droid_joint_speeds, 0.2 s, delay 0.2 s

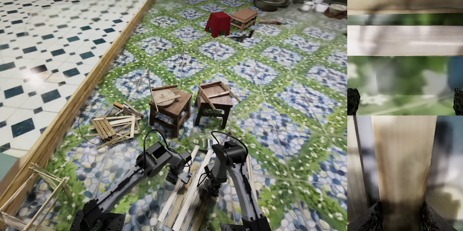R joints 20 158 54 15 -1 43, 249 -224 -272, 1 0 -100, -40 -92 0, 38. L joints -44 167 105 -28 -1 69, 319 2 -246, 0 1 -100, -92 40 0, 89. Camera -87 15 843, 65 2 -76, 8 -100 3

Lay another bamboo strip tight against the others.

[-0.01, 0.00, 0.01, -0.01, 0.00, -0.01, 0.74, 0.00, 0.00, 0.00, 0.00, 0.00, 0.00, 0.05]
